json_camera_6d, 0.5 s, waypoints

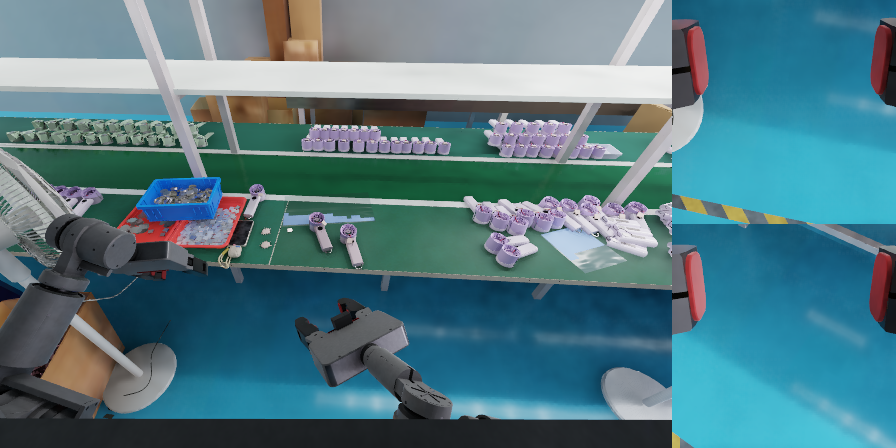R -35 253 798, -34 5 94, 89 -31 33, 106. L -486 153 915, -7 31 95, 100 -3 9, 106. Base. Camera 847, 0 -74 -68
{"right": {"position": [-0.035, 0.253, 0.798], "rotation": [-0.305, -0.950, -0.062, 0.891, -0.308, 0.335], "gripper": 0.106}, "left": {"position": [-0.486, 0.153, 0.915], "rotation": [-0.056, -0.951, 0.305, 0.996, -0.031, 0.085], "gripper": 0.106}, "base": [0.000, 0.000, 0.000]}

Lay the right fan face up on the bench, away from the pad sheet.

{"right": {"position": [-0.035, 0.253, 0.798], "rotation": [-0.306, -0.950, -0.062, 0.890, -0.309, 0.334], "gripper": 0.106}, "left": {"position": [-0.486, 0.153, 0.915], "rotation": [-0.057, -0.950, 0.307, 0.996, -0.032, 0.088], "gripper": 0.106}, "base": [0.024, 0.005, -0.017]}
